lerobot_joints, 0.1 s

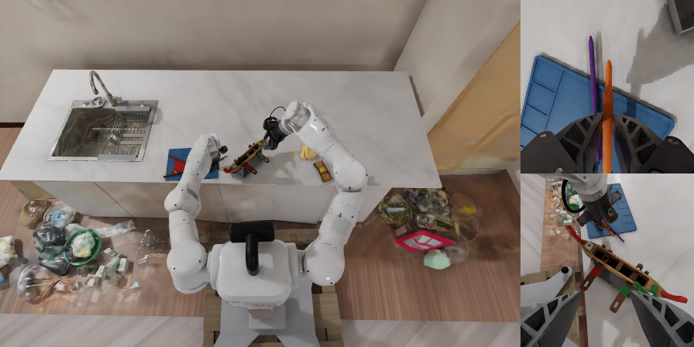R joints 19 -61 -19 -59 59 30 62, 562 -42 285, 10 54 -84, 98 -18 1, 49. L joints 21 -71 -32 -39 28 39 -70, 609 225 45, 21 6 -98, -89 -39 -22, 9. Camera -182 -29 1351, 48 1 -88, -2 -100 -2
{"right_j1.pos": 18.8, "right_j2.pos": -61.3, "right_j3.pos": -18.8, "right_j4.pos": -59.5, "right_j5.pos": 59.2, "right_j6.pos": 29.6, "right_j7.pos": 62.5, "right_grip.pos": 64, "left_j1.pos": 20.6, "left_j2.pos": -70.9, "left_j3.pos": -31.8, "left_j4.pos": -39.3, "left_j5.pos": 27.6, "left_j6.pos": 39.0, "left_j7.pos": -70.1, "left_grip.pos": 12}

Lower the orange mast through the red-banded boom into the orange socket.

{"right_j1.pos": 18.8, "right_j2.pos": -61.3, "right_j3.pos": -18.8, "right_j4.pos": -59.5, "right_j5.pos": 59.2, "right_j6.pos": 29.6, "right_j7.pos": 62.5, "right_grip.pos": 65, "left_j1.pos": 23.9, "left_j2.pos": -64.1, "left_j3.pos": -36.3, "left_j4.pos": -54.1, "left_j5.pos": 24.8, "left_j6.pos": 45.2, "left_j7.pos": -69.6, "left_grip.pos": 0}
